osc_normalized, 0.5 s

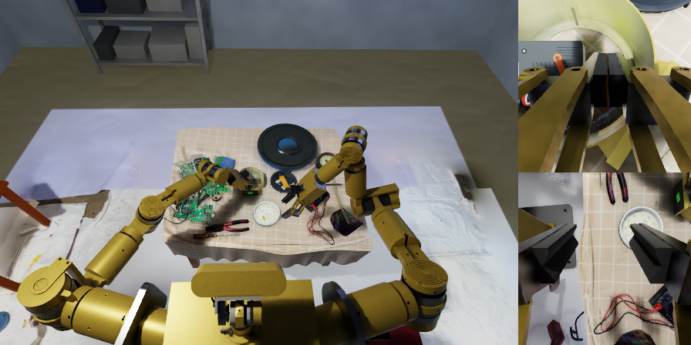R 375 -149 271, 3 40 -91, 100 -7 0, 50. L 632 -39 33, 31 -51 -81, -83 -55 3, 1. Camera -143 -17 1248, 57 -3 -82, -2 -100 2

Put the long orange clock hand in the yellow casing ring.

[0.000, 0.000, 0.000, 0.000, 0.000, 0.000, -0.12, -0.002, -0.004, 0.000, -0.004, -0.003, 0.010, 0.80]
